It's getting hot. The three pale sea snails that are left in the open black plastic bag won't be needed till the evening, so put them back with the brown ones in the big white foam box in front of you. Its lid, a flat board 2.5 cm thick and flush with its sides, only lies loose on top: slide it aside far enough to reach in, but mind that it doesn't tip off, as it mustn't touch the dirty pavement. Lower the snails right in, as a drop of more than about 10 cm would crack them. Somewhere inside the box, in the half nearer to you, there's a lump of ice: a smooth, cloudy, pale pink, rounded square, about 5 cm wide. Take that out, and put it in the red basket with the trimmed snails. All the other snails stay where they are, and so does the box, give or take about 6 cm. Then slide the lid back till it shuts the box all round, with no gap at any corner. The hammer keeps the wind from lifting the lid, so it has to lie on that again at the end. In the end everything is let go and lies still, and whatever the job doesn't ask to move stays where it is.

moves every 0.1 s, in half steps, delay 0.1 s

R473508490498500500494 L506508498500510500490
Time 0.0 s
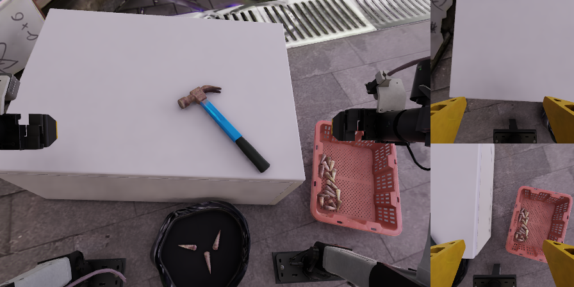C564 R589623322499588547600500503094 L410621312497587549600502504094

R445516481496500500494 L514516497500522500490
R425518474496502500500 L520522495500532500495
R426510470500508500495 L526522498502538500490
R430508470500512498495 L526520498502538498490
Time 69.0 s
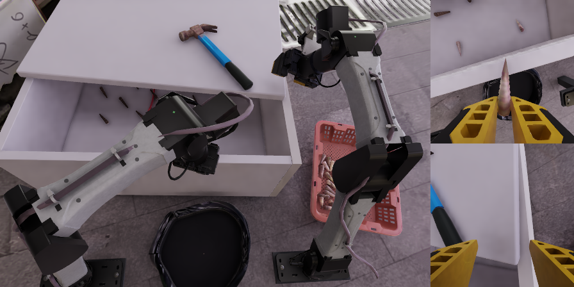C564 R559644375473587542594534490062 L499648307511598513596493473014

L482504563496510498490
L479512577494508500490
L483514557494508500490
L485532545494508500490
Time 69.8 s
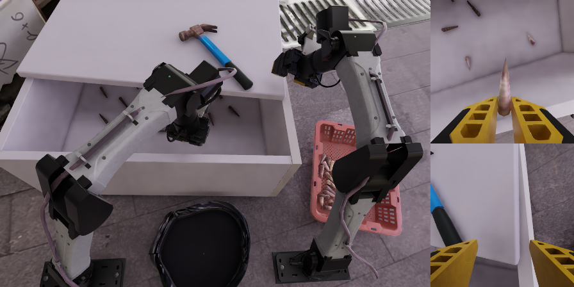C564 R559644375473587542594534490062 L493657326510599508595492471014

L489564521492506502490
L483584519490506503490
L481578511488504505490
L480578503488504505490
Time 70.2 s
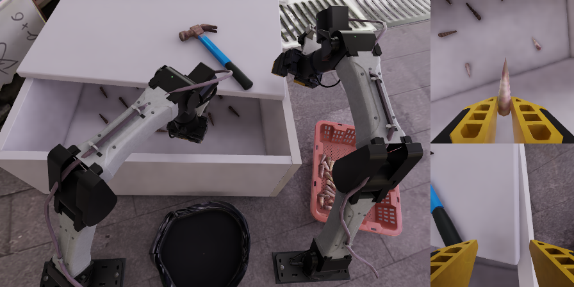C564 R559644375473587542594534490062 L493666332510599506595492470014

L484580501490504505490
L482592501488504505490
L482578497488504505490
L480580493488502505490
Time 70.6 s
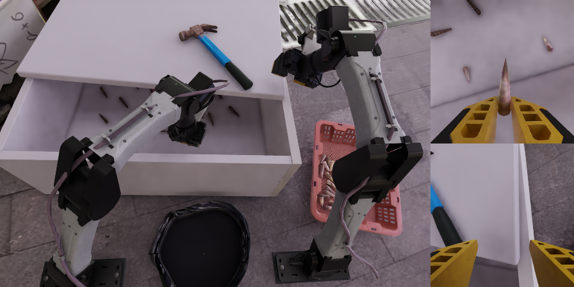C564 R559644375473587542594534490062 L491678334508600503595493470014

L484582493490502503490
L482594493490502505490
L481580489488502507490
L481580487488502507490
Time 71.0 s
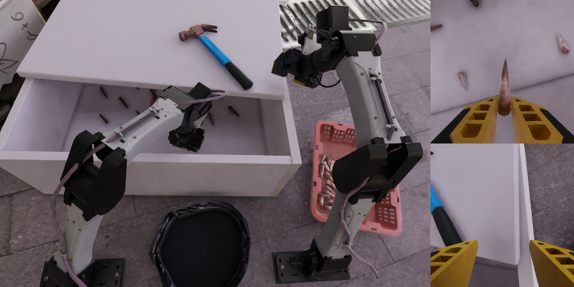C564 R559644375473587542594534490062 L490690334507600500595494470014

L482580491492502506490
L481590491492502506490
L479580487490502507490
L479570487490502507490
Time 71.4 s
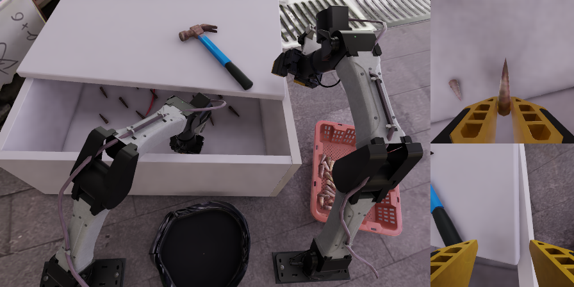C564 R559644375473587542594534490062 L490702334505600498595495470014

L483558489492502506490
L485554489494502504490
L483550489494502504490
L483540487494502504490
